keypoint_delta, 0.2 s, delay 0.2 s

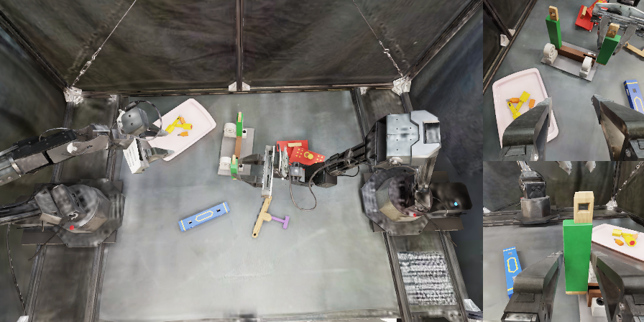R -7 770 267, -99 1 10, 10 1 99, 30. L -188 670 303, 72 64 28, 36 1 -93, 49. Camera 869, 1 94 35, 100 -1 0

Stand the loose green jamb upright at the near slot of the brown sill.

R501500509503501529497500470 L500500500502500496498500504
